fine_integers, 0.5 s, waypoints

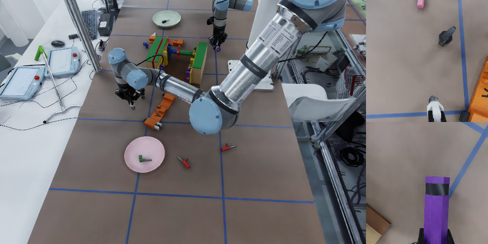R 202 -215 55, 0 0 -100, -89 -46 0, 31. L 685 346 115, 1 -4 -100, -100 6 -2, 11. Camera 377 1112 1026, 3 -58 -82, -100 -4 0
20166,-21514,5465,-26831,16258,-2,3112,68543,34594,11514,21396,-22717,636,1102

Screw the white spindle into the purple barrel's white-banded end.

20170,-21505,5477,-26830,16259,-2,2,65901,33054,18198,24319,-15140,4750,0
